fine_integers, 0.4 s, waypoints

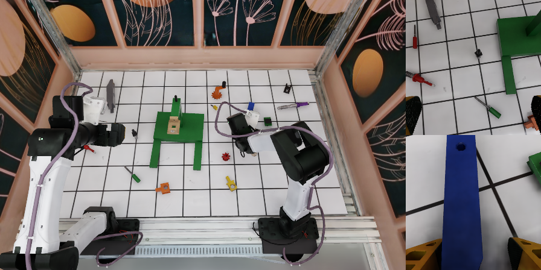R 392 -202 14, 66 -24 -71, -33 -95 2, 53. L 245 287 277, 60 -9 -79, -14 -99 1, 93. Camera -167 -5 967, 49 -1 -87, -1 -100 1
39157,-20195,1383,27420,-4459,11217,5302,24519,28662,27650,29194,-2041,9887,9300

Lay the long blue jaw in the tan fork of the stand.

40892,-19668,1689,27666,-4290,11524,5444,24530,28669,27624,29200,-2036,9873,9300
